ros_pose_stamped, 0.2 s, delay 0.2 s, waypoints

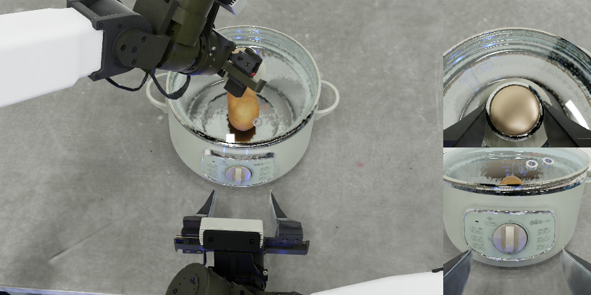R 225 -36 104, 97 3 -24, 4 -100 1, 74. L 401 -19 191, 57 -47 -67, -64 -77 0, 45. Camera -37 -32 625, 55 5 -83, 9 -100 0
right_pose: {position: {x: 0.2253, y: -0.0356, z: 0.1045}, orientation: {x: -0.788, y: -0.018, z: -0.616, w: 0.008}}
right_gripper: {position: 0.0741}
left_pose: {position: {x: 0.4011, y: -0.0186, z: 0.1914}, orientation: {x: 0.860, y: -0.313, z: 0.379, w: 0.138}}
left_gripper: {position: 0.0450}

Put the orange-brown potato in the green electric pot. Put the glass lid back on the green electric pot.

right_pose: {position: {x: 0.2255, y: -0.0357, z: 0.1041}, orientation: {x: -0.788, y: -0.017, z: -0.615, w: 0.009}}
right_gripper: {position: 0.0753}
left_pose: {position: {x: 0.3999, y: -0.0162, z: 0.1834}, orientation: {x: 0.871, y: -0.317, z: 0.353, w: 0.129}}
left_gripper: {position: 0.0000}
